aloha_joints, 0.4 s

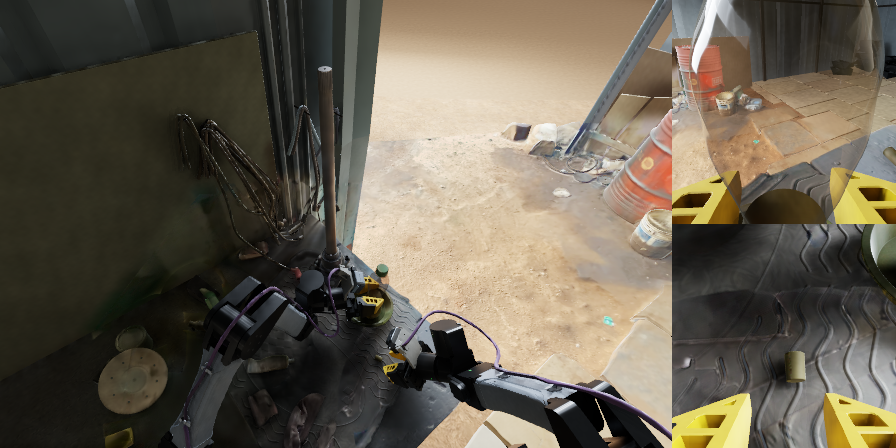R joints 25 80 21 12 -30 -27, 238 -109 39, 32 70 -64, 90 -43 -2, 33. L joints -32 134 65 70 48 -2, 389 -75 100, 19 -98 1, -98 -19 3, 40. Camera -95 25 867, 69 2 -73, 4 -100 2
[-0.556, 2.347, 1.137, 1.222, 0.829, -0.034, 0.43, 0.429, 1.400, 0.372, 0.202, -0.526, -0.474, 0.36]

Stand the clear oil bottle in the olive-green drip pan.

[-0.556, 2.358, 1.150, 1.210, 0.799, -0.021, 0.21, 0.429, 1.400, 0.372, 0.202, -0.526, -0.474, 0.35]
